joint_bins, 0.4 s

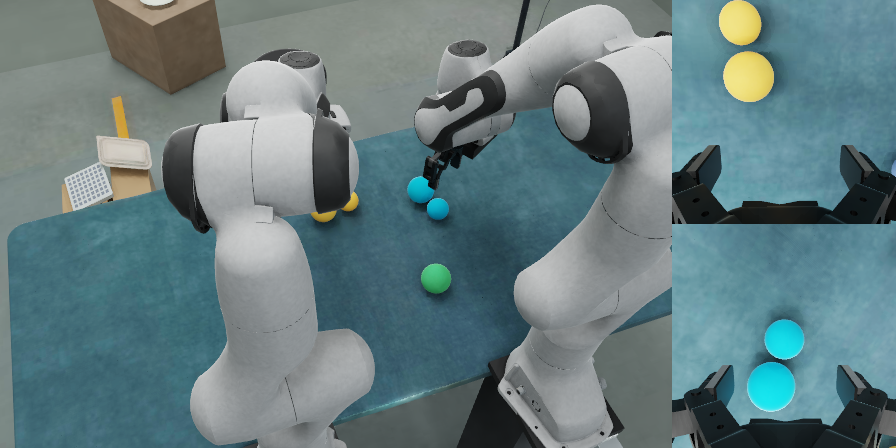R joints -1 -3 2 -148 0 145 107, 442 -236 144, 0 0 -100, -49 87 0, 76. L joints 0 8 -21 -131 4 138 22, 491 62 163, 0 0 -100, -100 2 0, 85. Camera -383 308 1180, 59 -21 -78, -34 -94 0

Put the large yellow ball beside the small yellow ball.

done
